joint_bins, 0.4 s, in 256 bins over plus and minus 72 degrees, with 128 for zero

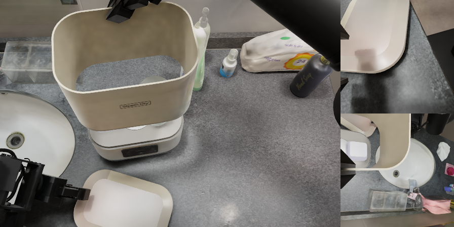R joints -111 -13 89 -64 -51 41 71, 529 76 416, -9 56 -82, 99 17 1, 3. L joints -37 75 -58 -118 -62 -54 -23, 276 204 61, 4 -48 -88, 27 85 -45, 55. Camera 147 5 854, 39 -5 -92, -2 -100 4

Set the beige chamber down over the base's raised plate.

128 128 128 129 128 127 128 1 128 128 128 128 128 128 128 130
